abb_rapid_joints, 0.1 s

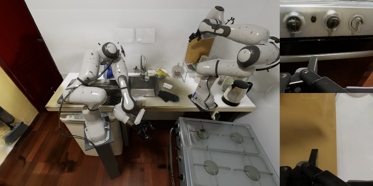R joints -4 -63 -7 -160 -3 127 -9, 353 -536 413, 50 -1 -86, 1 100 -1, 89. L joints -25 58 -50 -157 -147 137 44, -201 98 12, -59 -68 -44, -78 62 10, 89. Camera -657 363 908, 69 -25 -68, -34 -94 0
T_ROB_R: MoveAbsJ [-4.1,-63.1,-6.7,-160.0,-2.7,127.3,-8.8], vmax, fine, tool0;
T_ROB_R: g_MoveTo 88.8;
T_ROB_L: MoveAbsJ [-24.6,58.4,-50.0,-156.5,-147.2,137.3,44.4], vmax, fine, tool0;
T_ROB_L: g_MoveTo 88.8;

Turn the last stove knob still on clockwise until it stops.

T_ROB_L: MoveAbsJ [-24.4,58.5,-50.0,-156.6,-147.2,137.2,44.7], vmax, fine, tool0;
T_ROB_L: g_MoveTo 88.5;
